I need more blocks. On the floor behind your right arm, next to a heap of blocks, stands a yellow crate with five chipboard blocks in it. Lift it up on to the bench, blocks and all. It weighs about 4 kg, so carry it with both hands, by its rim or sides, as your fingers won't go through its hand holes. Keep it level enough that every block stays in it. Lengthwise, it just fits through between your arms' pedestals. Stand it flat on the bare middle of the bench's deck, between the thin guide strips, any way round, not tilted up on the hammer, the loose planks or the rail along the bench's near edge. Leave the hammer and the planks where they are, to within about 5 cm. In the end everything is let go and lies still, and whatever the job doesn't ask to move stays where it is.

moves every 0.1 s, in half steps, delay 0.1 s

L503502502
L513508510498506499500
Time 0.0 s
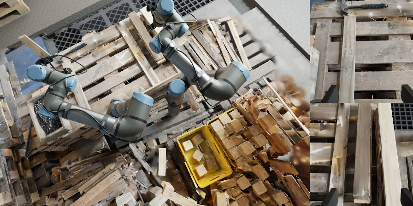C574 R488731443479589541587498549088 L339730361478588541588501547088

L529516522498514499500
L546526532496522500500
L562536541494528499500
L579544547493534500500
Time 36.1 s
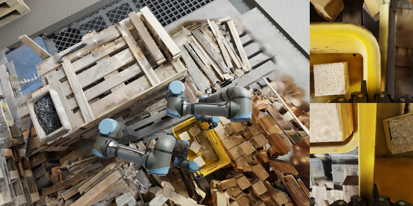C574 R594920319492598516410500457010 L558916197511597478410500457010

R498468499 L505460496
R500468500 L505460496
R498466499 L505460496
R498466499 L505462496
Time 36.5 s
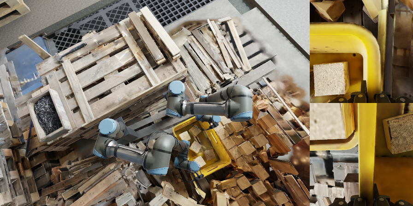C574 R594914319492598516410500457010 L558910197510597478410500457010

R498466499 L506462497
R500474500 L505466496
R500486500 L505478496
L505488496
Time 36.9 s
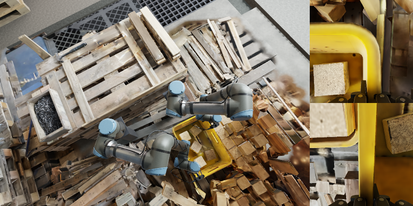C574 R594909318492598516410500457010 L558905197510597478410500457010

L506494497
L506494497
L506494497
L505494496
L505494496
L504496498
L504496498
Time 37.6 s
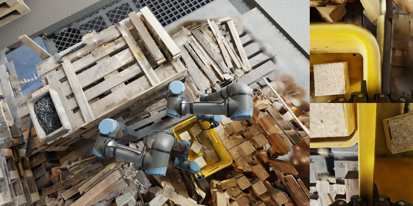C574 R594909318492598516410500457010 L558905197511597477410500457010

hold
hold
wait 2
R500488500 L498488499
R500476500 L498476499
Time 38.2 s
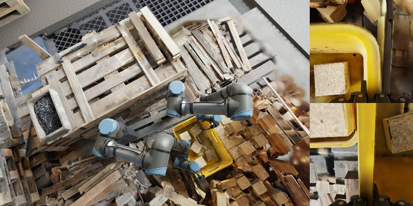C574 R594909318492598516410500457010 L559904197511597477410500457010

R500466500 L498468499
R500466500 L498468499
R500466500 L497468501
R500468500 L497468501
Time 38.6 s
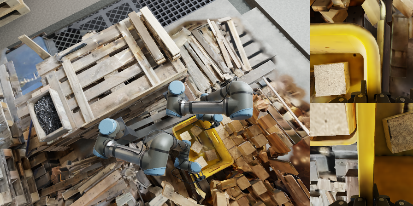C574 R594903318492598516410500457010 L559898197511597477410500457010

R500468500 L497470501
R500470500 L497472501
R499468502 L497470501
R499468502 L496470500
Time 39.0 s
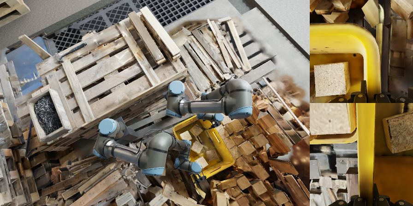C574 R594898318492598516410500457010 L559893197511597477410500457010

R500466500 L497468501
R500468500 L496470500
R500468500 L496470500
R500468500 L496470500
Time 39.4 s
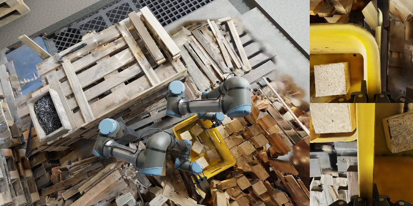C574 R594891318492598516410500457010 L559886197511597477410500457010

R500466500 L496468500
R500468500 L496470500
R498468499 L496470500
R498470499 L496472500
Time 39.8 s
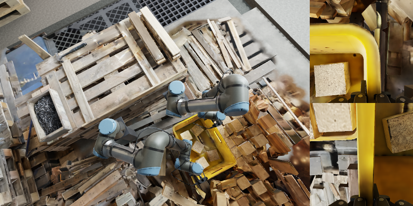C574 R594885318492598516410500457010 L559880197511597477410500457010

R499468497 L494470499
R499468497 L494470499
R499466497 L494468499
R498468499 L494470499
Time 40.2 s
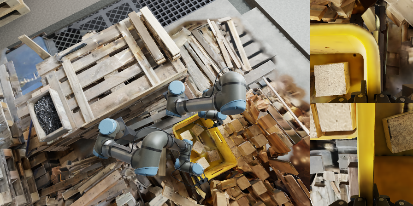C574 R594880318492598516410500457010 L559875196511597477410500457010

R498468499 L494470499
R499470497 L494472499
R498468496 L495470497
R498468496 L493470496
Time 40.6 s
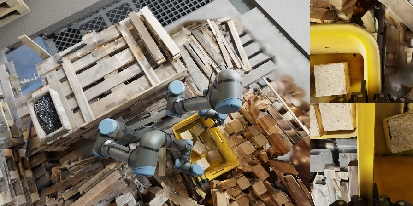C574 R593873318492598516410500457010 L558869196511597477410500457010

R496468495 L490470497
R496468495 L490470497
R496468495 L490470497
R498468496 L493470496
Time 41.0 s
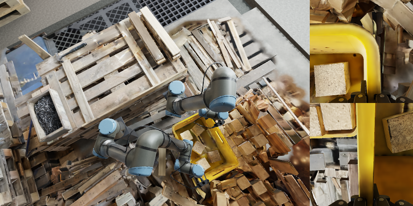C574 R593867317492598516410500457010 L557863195511597477410500457010

R496468495 L490472497
R498470496 L490472497
R497470494 L489472496
R495470492 L489472496
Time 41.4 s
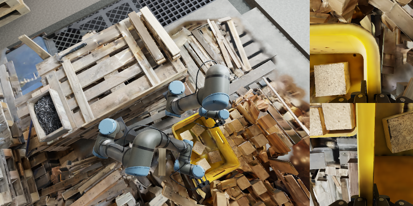C574 R592863316492598516410499457010 L556858195512597477410500457010

R493468491 L488472493499502502491
R495468492 L487472495
R495470492 L487472495
R495470492 L487472495
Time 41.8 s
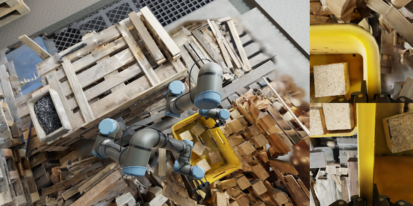C574 R590856315492598516410499457010 L554852194511597476409500458010

R495468492499502497490 L488472493
R495470492 L489474496
R493470491 L487474495
R492472490 L485474494
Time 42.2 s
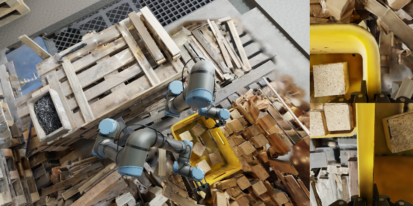C574 R589851314493599516409500458010 L553847193511597476409500458010

R493470489 L485474494502502501491
R494470490 L485474494
R494468490 L485474494
R494468490 L485472494
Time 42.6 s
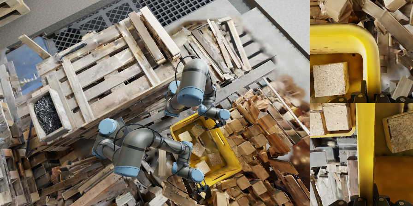C574 R587845312493598516409500458010 L551841191511597477409500458010

R494468490 L483474493
R496472491500502500490 L485476494
R494472490 L485478494
R494472490 L483476493500502500491
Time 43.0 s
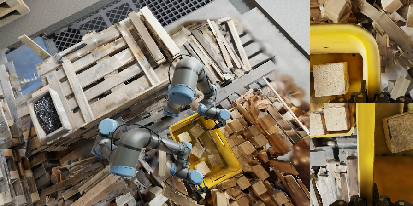C574 R586840311493598516409500459010 L548836190511597477409500458010

R493470489 L482474492
R493470489 L482474492
R493470489 L482474492
R493470489 L483474493
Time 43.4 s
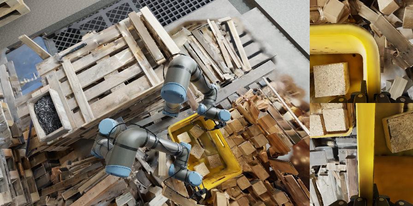C574 R584835309493598516409500459010 L546831188511597476409500459010

R493468489501502498490 L482474492
R493472489 L483478493502502501491
R493472489 L482478494
R493472491 L484478495
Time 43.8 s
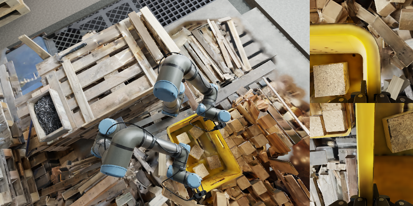C574 R582830307493598517408500460010 L543826187511597477408500460010

R493470489 L483474493
R493470489 L482476494
R491470488 L479476492
R491470488500502500490 L481476493501502498491
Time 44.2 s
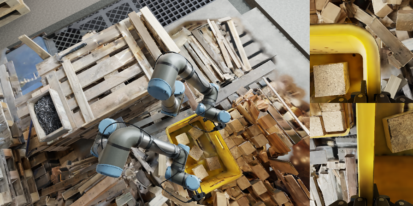C574 R580825306493598517408501460010 L540821185511597477408500460010

R491470488 L481476493
R493474489 L483478493
R492472490 L482476494
R490472489 L482478494
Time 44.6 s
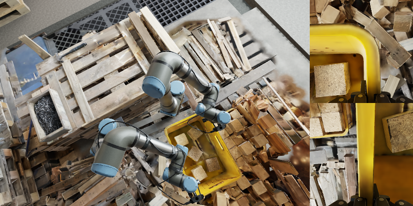C574 R578821304493598517408500461010 L538817184511597477408501461010

R490470489499502497490 L481476493
R491472488 L481478493
R491470488 L480476495502502501491
R490470489 L480476495
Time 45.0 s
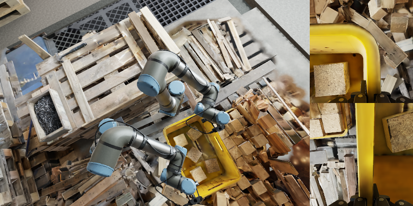C574 R575815302494598517408501462010 L534811182511597477408501461010

R490470489 L481476493
R492472490 L483478493
R492472490500502500490 L482478494
R490472489 L481476496500502500491
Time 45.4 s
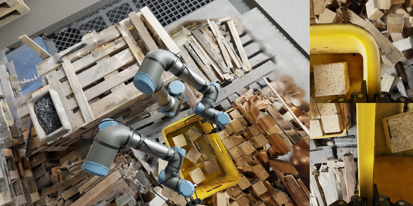C574 R573810301494598517407501462010 L531807181511597477408502462010

R490472489 L478476494
R489472491 L480476495
R489470491 L480476495
R489470491501502498490 L480476495502502501491
